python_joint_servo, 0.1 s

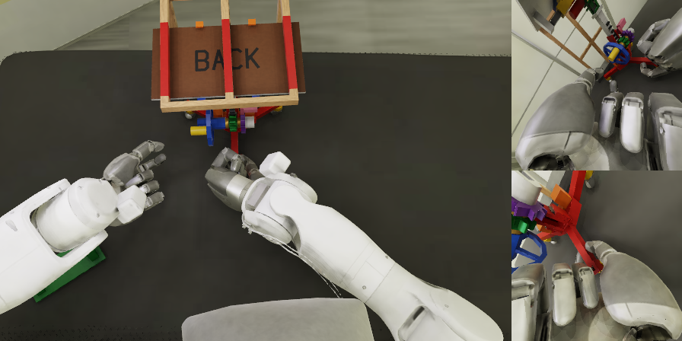R joints 46 -10 26 72 131 -7 29, 524 85 40, 86 0 -51, 1 -100 1, 12, tips -45 -81 193, -43 -99 194, -28 -73 100, -8 -77 94, 10 -85 84. L joints 84 -71 -12 108 51 -35 -11, 490 211 156, 70 -70 -15, -18 4 -98, 25, tips -49 75 194, -47 108 191, -28 77 99, -7 79 94, 11 85 83. Camera 170 35 1015, 32 1 -95, 2 -100 0
right.servo_j([0.809, -0.168, 0.458, 1.265, 2.295, -0.116, 0.506])
right.gripper.move(0.012)
right.move_thumb(-0.045, -0.081, 0.193)
right.move_index(-0.043, -0.099, 0.194)
right.move_middle(-0.028, -0.073, 0.100)
right.move_ring(-0.008, -0.077, 0.094)
right.move_little(0.010, -0.085, 0.084)
left.servo_j([1.467, -1.235, -0.205, 1.885, 0.886, -0.615, -0.184])
left.gripper.move(0.025)
left.move_thumb(-0.049, 0.075, 0.194)
left.move_index(-0.047, 0.108, 0.191)
left.move_middle(-0.028, 0.077, 0.099)
left.move_ring(-0.007, 0.079, 0.094)
left.move_little(0.011, 0.085, 0.083)

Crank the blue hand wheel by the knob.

right.gripper.move(0.000)
right.move_thumb(-0.045, -0.080, 0.193)
right.move_middle(-0.028, -0.073, 0.099)
left.servo_j([1.469, -1.246, -0.208, 1.891, 0.879, -0.612, -0.191])
left.gripper.move(0.028)
left.move_thumb(-0.048, 0.076, 0.193)
